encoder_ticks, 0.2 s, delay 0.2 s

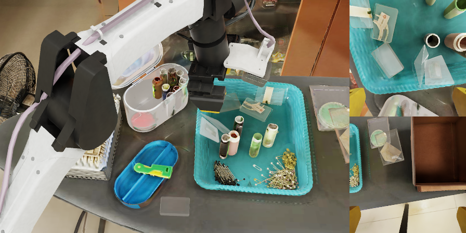R joints -13 77 98 -84 -6 -10, 275 -352 304, 47 1 -88, -1 -100 -1, 94. L joints -33 141 143 -82 9 63, 418 16 113, 7 -21 -97, -99 10 -9, 84. Camera -124 -1 709, 60 12 -79, 18 -98 0
1905,2921,3167,1093,1980,1932,94,1678,3654,3676,1114,2146,2767,84

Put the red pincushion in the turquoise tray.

1905,2921,3167,1093,1980,1932,94,1789,3637,3686,1075,2071,3180,85
